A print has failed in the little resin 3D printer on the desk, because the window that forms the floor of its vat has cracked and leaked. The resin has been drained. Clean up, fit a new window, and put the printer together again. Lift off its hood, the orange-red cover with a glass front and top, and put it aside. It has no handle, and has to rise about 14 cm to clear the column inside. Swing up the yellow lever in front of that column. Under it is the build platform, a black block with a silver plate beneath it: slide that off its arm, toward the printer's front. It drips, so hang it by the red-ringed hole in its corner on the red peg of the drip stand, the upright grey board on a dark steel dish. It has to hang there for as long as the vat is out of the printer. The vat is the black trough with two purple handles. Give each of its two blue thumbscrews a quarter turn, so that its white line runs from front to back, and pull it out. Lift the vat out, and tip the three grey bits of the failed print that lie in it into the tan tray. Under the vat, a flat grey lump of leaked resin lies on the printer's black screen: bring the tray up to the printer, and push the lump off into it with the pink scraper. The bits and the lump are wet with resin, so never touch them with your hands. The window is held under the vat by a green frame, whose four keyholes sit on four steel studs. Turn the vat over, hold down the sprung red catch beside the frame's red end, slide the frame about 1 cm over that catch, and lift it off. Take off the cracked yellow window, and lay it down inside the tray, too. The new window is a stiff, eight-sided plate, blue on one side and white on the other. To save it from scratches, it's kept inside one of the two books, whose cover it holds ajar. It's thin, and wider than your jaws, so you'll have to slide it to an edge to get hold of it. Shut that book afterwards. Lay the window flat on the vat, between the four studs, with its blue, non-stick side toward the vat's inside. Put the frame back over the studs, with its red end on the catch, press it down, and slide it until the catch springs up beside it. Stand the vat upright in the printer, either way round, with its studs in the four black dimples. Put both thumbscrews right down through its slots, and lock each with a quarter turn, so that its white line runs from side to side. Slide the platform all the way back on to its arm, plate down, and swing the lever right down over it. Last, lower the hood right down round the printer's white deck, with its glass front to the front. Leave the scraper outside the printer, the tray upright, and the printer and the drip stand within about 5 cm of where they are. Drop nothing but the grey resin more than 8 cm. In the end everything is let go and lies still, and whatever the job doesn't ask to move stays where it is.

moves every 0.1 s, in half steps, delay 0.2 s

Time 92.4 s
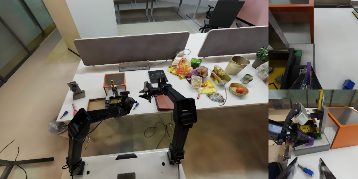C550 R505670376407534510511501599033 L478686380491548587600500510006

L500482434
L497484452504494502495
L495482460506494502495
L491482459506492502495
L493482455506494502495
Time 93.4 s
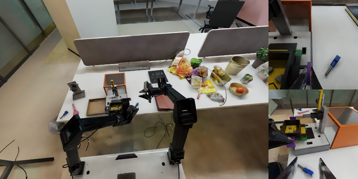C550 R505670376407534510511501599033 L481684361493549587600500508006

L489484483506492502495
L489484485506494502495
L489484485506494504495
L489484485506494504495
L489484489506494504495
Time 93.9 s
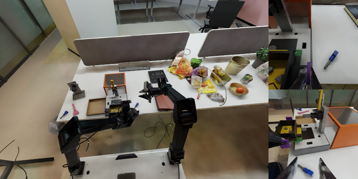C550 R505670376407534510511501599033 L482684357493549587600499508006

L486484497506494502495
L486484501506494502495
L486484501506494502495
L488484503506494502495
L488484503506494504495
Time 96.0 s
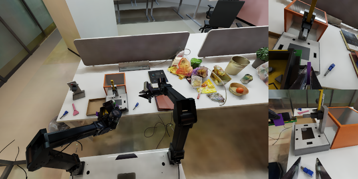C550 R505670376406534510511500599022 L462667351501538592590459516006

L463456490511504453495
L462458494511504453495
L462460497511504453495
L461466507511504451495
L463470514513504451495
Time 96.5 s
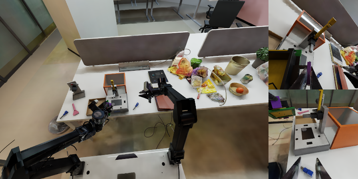C550 R505670376406534510511500599022 L448657349508528596570430515006

L464474524513506451495
L464476530515508451495
L461480538517508451495
L463480542517508451495
L463478544519508451495
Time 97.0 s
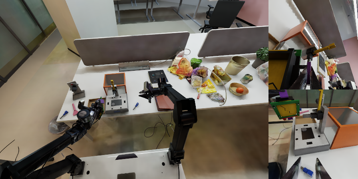C550 R505670376406534510511500599022 L433654355510518598541410512006

L463478542519508451495
R478496493490512499500 L463480540519510451495
R459490485482526499500 L463480538517510451495
R445484488476534498500 L466486530511512451495
R448484497474540498500 L468490524507512450495
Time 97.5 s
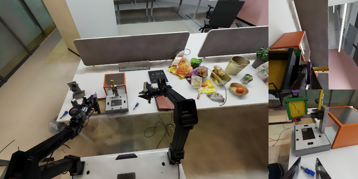C550 R501669373407535514516505599022 L418655366509507599507400506006

R452490497472542498500 L470490522507512452495
R452490497474542498500 L471490520505512452495
R452488497474542500500 L471494516505512452495
R452488495474544500500 L473498512505514452495
R452488495474544500500 L475502508505514452495
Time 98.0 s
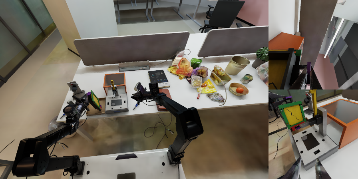C550 R488666369414541531542522588022 L406659372509505599471404508006

R454488495474544498500 L476502506505512452495
R456488495474544498500 L478502505505512452495
R456486495474544498500 L480504505503512452495
R456488493474544500500 L484506505503514452495
R458490493474544500500 L486508505503514452495
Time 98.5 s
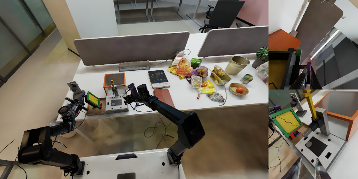C550 R476663364426550546565537566022 L395665374509505599439421510006

R458496493474544498500 L492500503505512458495
R458496491474544496500 L498492502504512466495
R458496491474544496500 L508472501505512478495
R460496491474544496500 L516462497507512486495
R468498492476540496500 L541448485511514489495
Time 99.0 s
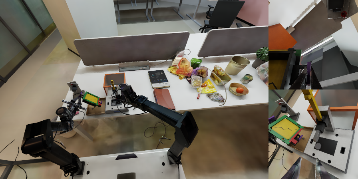C550 R463659360441560554581546537022 L389667375510504599420441510006

R474500492480536497500 L560442474515514489495
R480502497484532497500 L568444470517514487495
R490502499490524497500 L547462479513512489495
R494502502492520497500 L539464481513508491495
R492498503494518498500 L538464478513508493495
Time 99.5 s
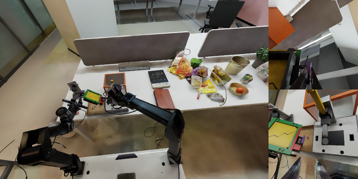C550 R455658357453569556586549511022 L398657371514496599416446509006

R490500501496516496500 L541464479513510493495
R494502502496516496500 L537468482513510493495
R496502504498514496500 L529472486510508495495
R498502504498512496500 L525474488510508495495
R498500504500510496500 L525478488510510495495
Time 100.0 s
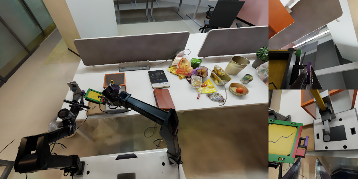C550 R452657356458572555587549501022 L403652368513490599414449506006

R500500504500510496500 L527480488508510497495
R500500504500510498500 L527476488508510497495
R500502506500510498500 L525476488508510497495
R500502506502510496500 L521486491506508496495
R502502506502508496500 L516492493504508496495
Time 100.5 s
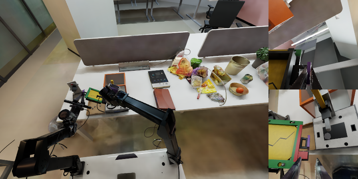C550 R451656355460574555587549496022 L406649366513487598414450505006

R504502506504506496500 L514492495504508496495
R505502508504506496500 L512490495506510496495
R503502508504506496500 L514490495506510498495
R503502508504506498500 L516488495506510498495
R502500506 L512492497504508498495
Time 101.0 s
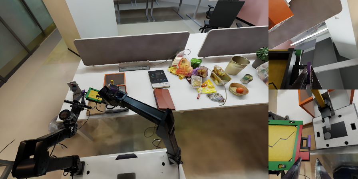C550 R451657355462574556587548495022 L406649366513486598413450505006

R502500504 L506496498
L504498498
hold
hold
hold
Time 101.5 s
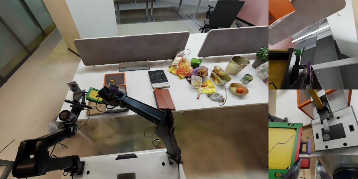C550 R451657356464574557588548494022 L408648365517484597413451507006

hold
R495514512
R491526521498502502500
R491524519
R491522515
R489518513
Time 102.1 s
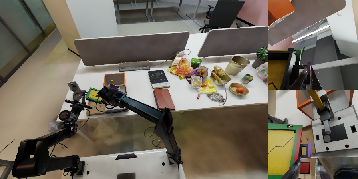C550 R450660359464574557587548493022 L408648365517484597413451507006

R487518513
R491510509
R493508508
R491506507
R491510509
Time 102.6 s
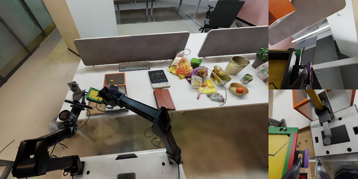C550 R449664361464574557587548492022 L408648365517484597413451507006

R491512509
R491510509
R492506505
R494502500
R494500498
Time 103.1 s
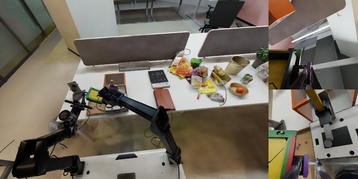C550 R448666363465574558587549491022 L408648365516484597413451507006

R496502498
R496502498
R494502498
R496502498
R496500498
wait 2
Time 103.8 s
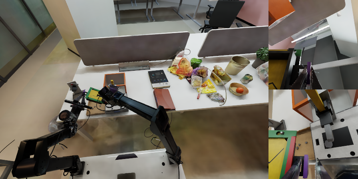C550 R447666363464574557587549492022 L408648365516484597413451507006

hold
hold
R500502498500500500478
R500502498500500500478
R502502500500500498491
R502500500500500498495
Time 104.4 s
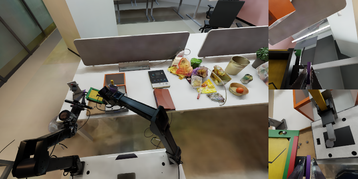C550 R447666363463574557587549492006 L408648365517484597413451507006

R502500500500500500495
R502502500500500500495
hold
hold
hold
hold
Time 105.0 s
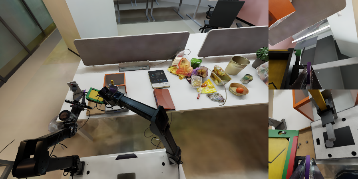C550 R447666363463574557587549493006 L408648365517485597413451507006

L498498500500500500519
L498498500500500500519
L500500500500500502514
R500494502 L506502500
R498494502 L506502500
R498494502 L506502500
R498494502 L506502500
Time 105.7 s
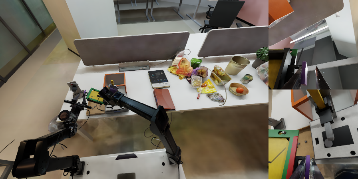C550 R447667363464574556587548492006 L407648365515484598412452505023

R498496502 L500508470
L492516441498500500500
L489516455
R496494502 L475532478482492495500
R498494502 L465546488471486490500
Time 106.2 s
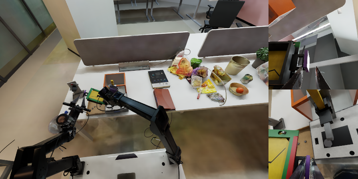C550 R447667363464575556588548493006 L408647358518482597414450507024

R498494502 L458562497459482487500
R498496502 L455572509451480485500
R523490487507500492495 L455566513453480485500
R550488471513496481495 L457562511457480485500
R554484470513496479495 L465554508465484490500
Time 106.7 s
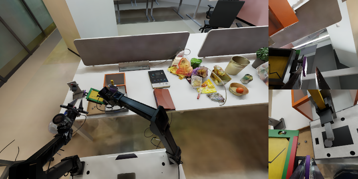C550 R448667362464574556588547493006 L401653358510503599410458510024

R558492472515498479495 L466552506465484490500
R568506472516498477495 L464554506463482490500
R560508476516498477495 L468552504467484490500
R555510480515498479495 L468554502467484490500
R560516476517498479495 L466552502465482490500
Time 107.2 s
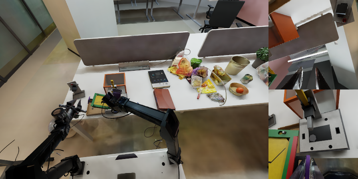C550 R461667354474574562595531502006 L395660360502524597407466511024

R560520476515498479495 L466550500466482492500
R560522478517498479495 L466552500464484492500
R562526478517498479495 L466554500463484490500
R557526480515500479495 L468550496465484490500
R558526478518500477495 L468552494465484490500
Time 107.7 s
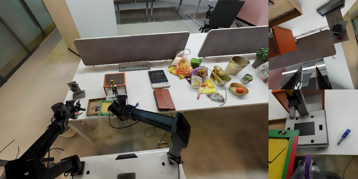C550 R474672347482570569598516509006 L390666363497543590404474510024

R562526476518498477495 L466552494464482492500
R562526478518498477495 L468550494464484492500
R539512493513502487495 L464554494460482491500
R516500501508504495495 L460560493457480489500
R508494505504504498495 L458564491453478489500
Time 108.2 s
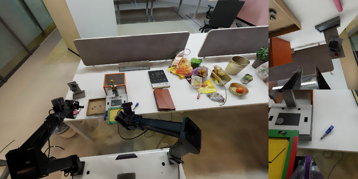C550 R486679340490566575599500513006 L384672366494561579402482506024

R510496505504504496495 L461564487451478487500
R510498505504504496495 L461562487451480487500
R510498505504504496495 L461562485449480489500
R508498503 L463560482449480489500
R506500500 L463558480449480489500
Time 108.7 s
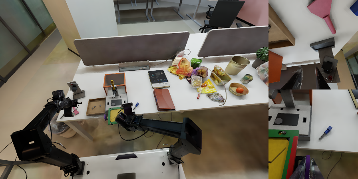C550 R486678341490564576599500512006 L376681369492582557400491498024

R504502500 L463558478449480489500
L466556476449480489500
L470552472451480489500
L474546470456484491500
L478538468462486492500
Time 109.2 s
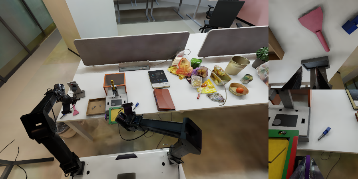C550 R487678341491564576599499512006 L368690372495595529401499488024

L488526469470490494500
L490522469474492496500
L490522469474492496500
L488526469472492496500
L488524469472492496500
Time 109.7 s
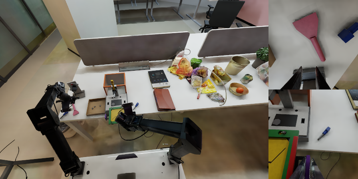C550 R487678341492564577599499512006 L365694373498599516402501483024

L488522469472492496500
L488522469472492496500
L492518465476494498500
L498514464482496499500
L500508468486496501500
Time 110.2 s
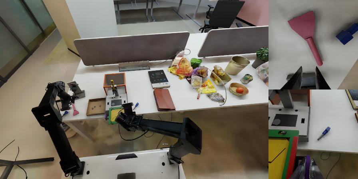C550 R487678341492564577599499512006 L362698374501600507402502479024

L498508470486496501500
L498504470486496501500
L498504472488498501500
L499504478490498499500
L499504486494498500500
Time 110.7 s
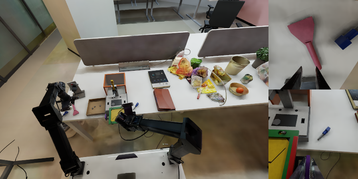C550 R487678341492564576599499512006 L362698372500600503402501478024

L499500492
hold
hold
hold
hold
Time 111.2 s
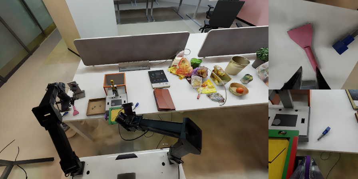C550 R487678341492564576599499512006 L362698370501600501403501477024

hold
L500518500500500500516
L498532500500500500516
L498526504500500500509
L496522506
L498524504
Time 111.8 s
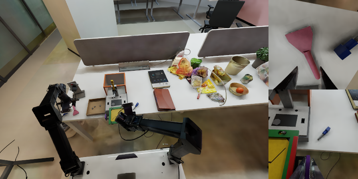C550 R487678341492564576599499512006 L362702369501600500403501477039

L500526504
L500518504
L500516504
L500518502
L500522502
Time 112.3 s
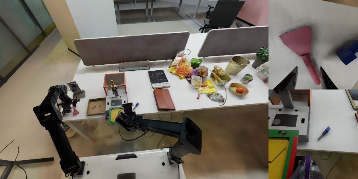C550 R487678341492564576599499512006 L362705370501600500403501477039

L500522502
L500516502
L500510502
L500508502
L500506502
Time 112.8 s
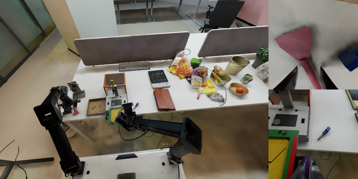C550 R487678341492564576599499512006 L362708370501600500403501477039

L500506502
L502506502
L500504502
hold
hold
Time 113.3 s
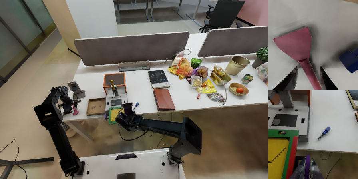C550 R487678341492564576599499512006 L362709370501600500403501477039

hold
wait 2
L502500500500500500461
L502500500502500500461
L501486490500500500475
L501472478500500500487
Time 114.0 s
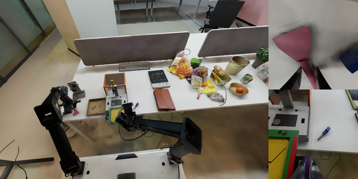C550 R487678341492564576599499512006 L362709370500600500403501477014

L504460470500500500487
L502452472502500500487
L501470482500544500490
L501486490498588502490
L500494494498616502490
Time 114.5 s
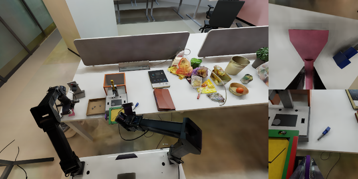C550 R487678341492564576599499512006 L362702365500600500401500484014

L500496496498622502490
L500496498500624502490
L498494498500624502490
L498494498500624502490
L500496500500624502490
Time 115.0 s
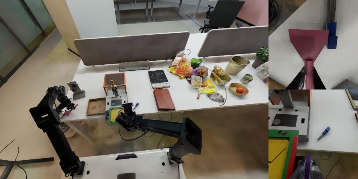C550 R487678341492564576599499512006 L363702365500600500428500569014

L500496500500626502490
L500496500500626502490
L500496500498624502490
L500496500498624502490
L500498500498624502490
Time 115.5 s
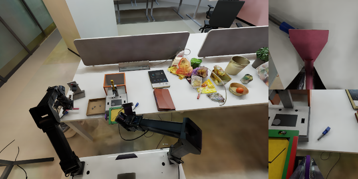C550 R487678341492564576599499512006 L363702365499600500515500599014

L500500500500626502490
L500498500500626502490
L500498500500626502490
L500510502500580502490
L500518502500536500490
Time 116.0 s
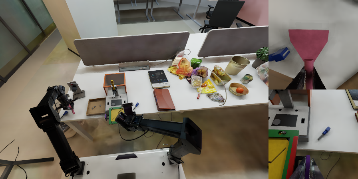C550 R487678341492564576599499512006 L362702364499600500590500544014

L500522502502510500490
L500518504
L498514504
L498512504
L500516502
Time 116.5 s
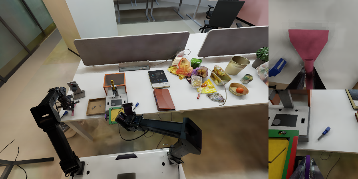C550 R487678341492564576599499512006 L363706364500600500595500530014

L500516504
L500510504
L498504504
hold
hold
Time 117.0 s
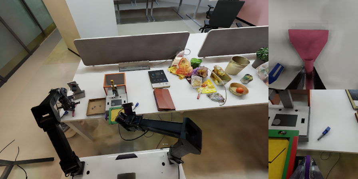C550 R487678341492564576599499512006 L363709364500600500596500530014

hold
hold
L500500502502500500521
L500500502502500500521
L500500502500500500516
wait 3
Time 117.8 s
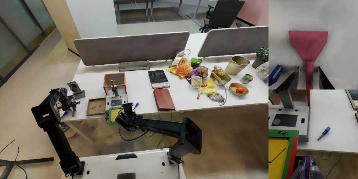C550 R487678341492564576599499512006 L362709365499600501596500529033

hold
L502498496514500505500
L500496496527500510500
L498492500537502512500
L495490508543502513500
L493488510543502513500
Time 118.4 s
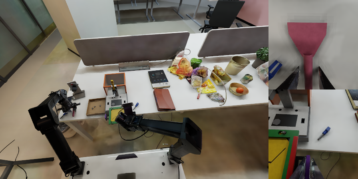C550 R487678341492564576599499512006 L363709363495599512596501529033

L493486512545500513500
L493486514545500513500
L493488514545502513500
L495488514545502513500
L495490512545502515500
